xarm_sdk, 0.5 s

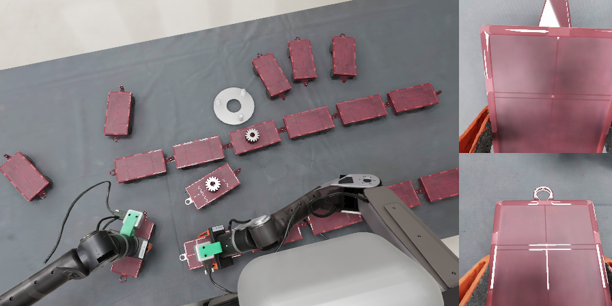R 210 153 36, 0 71 -70, 100 -1 0, 75. L 282 339 50, 6 -4 -100, -48 -88 1, 75. Camera 214 82 923, 28 -8 -96, -26 -97 0
right.set_servo_cartesian([210.0, 152.8, 36.2, -179.8, -45.5, 89.5])
right.set_gripper_position(643)
left.set_servo_cartesian([281.7, 339.5, 49.7, 179.6, -4.4, -28.9])
left.set_gripper_position(643)

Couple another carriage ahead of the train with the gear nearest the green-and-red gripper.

right.set_gripper_position(529)
left.set_servo_cartesian([238.9, 339.2, 53.8, 179.9, -4.8, -79.0])
left.set_gripper_position(525)
